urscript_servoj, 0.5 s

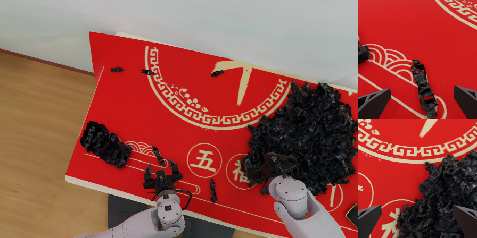R joints -22 12 1 -130 95 37 -21, 360 -325 178, 54 11 -83, 25 -97 3, 80. L joints 84 -73 -24 -108 -51 6 89, 347 43 50, 74 23 -63, 30 -95 1, 80. Camera 251 -34 1255, 23 1 -97, 3 -100 0
servoj([-0.3889, 0.2056, 0.0094, -2.2732, 1.6495, 0.6391, -0.3585]) # right
rq_move(0) # right
servoj([1.4649, -1.2777, -0.4167, -1.8874, -0.8916, 0.1093, 1.5517]) # left
rq_move(0) # left

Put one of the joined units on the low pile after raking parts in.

servoj([-0.4610, 0.2562, -0.1089, -2.3993, 1.5484, 0.3911, -0.4498]) # right
rq_move(114) # right
servoj([1.4873, -1.3572, -0.4053, -1.7055, -0.7566, -0.0131, 1.5275]) # left
rq_move(83) # left
